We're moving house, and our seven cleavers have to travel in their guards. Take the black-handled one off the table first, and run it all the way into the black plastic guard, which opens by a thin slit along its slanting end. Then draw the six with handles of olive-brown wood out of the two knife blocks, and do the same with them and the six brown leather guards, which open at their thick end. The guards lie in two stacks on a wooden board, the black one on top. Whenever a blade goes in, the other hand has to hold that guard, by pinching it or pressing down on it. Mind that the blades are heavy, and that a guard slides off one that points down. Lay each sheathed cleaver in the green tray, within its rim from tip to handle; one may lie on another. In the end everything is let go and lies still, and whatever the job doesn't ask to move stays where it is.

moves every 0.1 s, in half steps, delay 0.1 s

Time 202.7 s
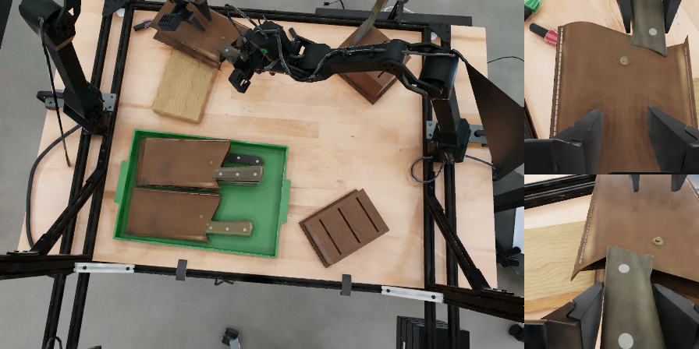C578 R479715377425553539547502588030 L464708393548583473451500413028

L498488500506500508500
L498486502506500506500
L500484504506500506500
L500490502
L500492502
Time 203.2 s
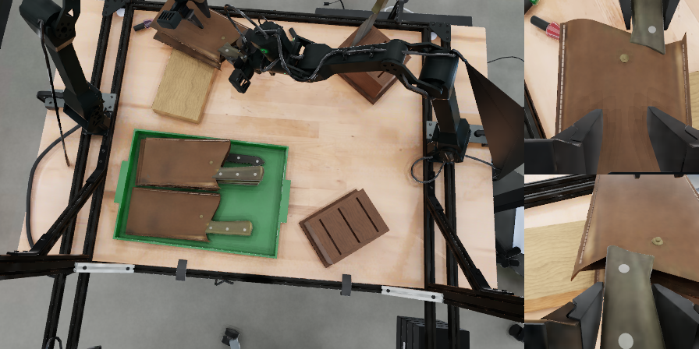C578 R479715377425553539547502588030 L464706393543587476451500413028

L502496502
L502494502
L500496502
L502496502
L500496502
L502496500
hold
L502496500
L502494502
L502494502
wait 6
R493500486
R475496447500494500490
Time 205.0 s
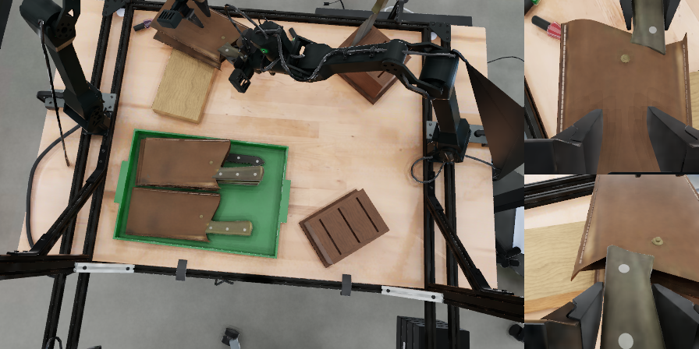C578 R479715377425553540547501588030 L464706393542587477451501413028

R455496395500486498490
R440492341498480496490
R440488303496476496490
R450486273498474496490
R466486252498472496490
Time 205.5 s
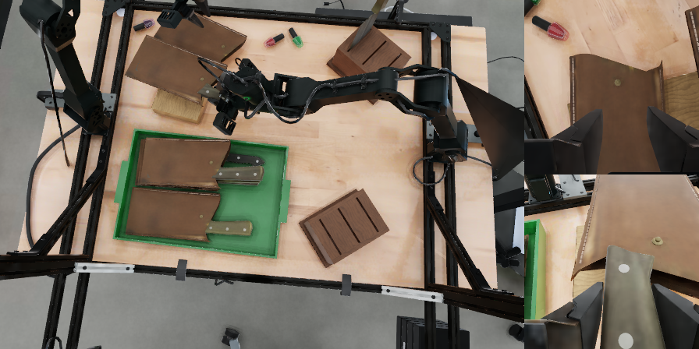C578 R467713342421555528534501594030 L464705393543587477451501413028

R488484248500472498490
R511482255500474498490
R526482278500476498490
R536486313502480498490
R536490364502484500490
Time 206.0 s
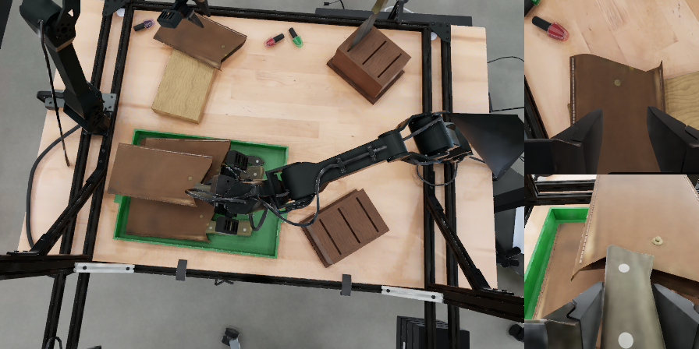C578 R468709282418557508511501599030 L464705393543587477451501413028

R525494418500490500490
R510498471
hold
R498502504
hold
